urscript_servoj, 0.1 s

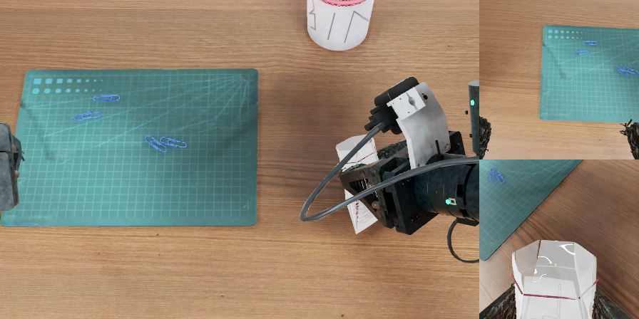R joints 11 93 35 11 -31 -12, 339 -92 66, 46 62 -63, 65 -73 -24, 48. L joints 9 53 45 -39 6 5, 277 276 200, 69 1 -73, 4 -100 2, 92. Camera -22 7 715, 50 5 -87, 4 -100 -3
servoj([0.1873, 1.6265, 0.6090, 0.1917, -0.5485, -0.2048]) # right
rq_move(125) # right
servoj([0.1556, 0.9179, 0.7858, -0.6767, 0.1088, 0.0882]) # left
rq_move(1) # left

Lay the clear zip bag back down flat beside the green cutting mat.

servoj([0.1947, 1.5563, 0.6775, 0.0129, -0.3868, -0.1096]) # right
rq_move(138) # right
servoj([0.1839, 0.8901, 0.7456, -0.6596, 0.1334, 0.1396]) # left
rq_move(0) # left
